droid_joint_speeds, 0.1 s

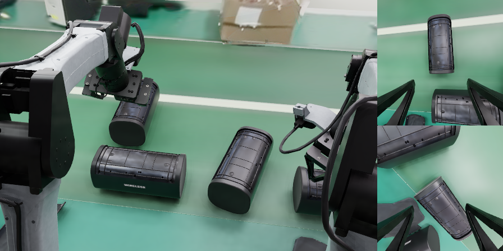R joints -15 111 99 -71 -10 -70, 390 -260 134, 16 13 -98, 82 -57 6, 98. L joints 1 114 106 -52 -5 4, 498 200 172, 49 9 -87, -1 -99 -11, 98. Camera -138 -52 647, 76 11 -64, 14 -99 0

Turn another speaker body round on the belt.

[0.12, -0.09, -0.12, 0.09, -0.01, 0.56, 0.00, -0.06, 0.55, 0.58, 0.01, -0.14, -0.04, 0.00]
